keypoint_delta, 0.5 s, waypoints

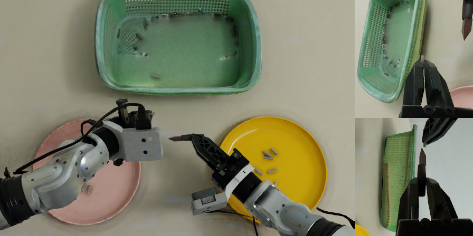R 32 828 219, -71 6 70, -1 -100 7, 11. L -51 815 259, 55 59 59, 10 66 -75, 4. Camera 927, 0 95 30, 100 0 0

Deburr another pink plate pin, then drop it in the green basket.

R502499501502489502502511501 L497495609496517477486535475
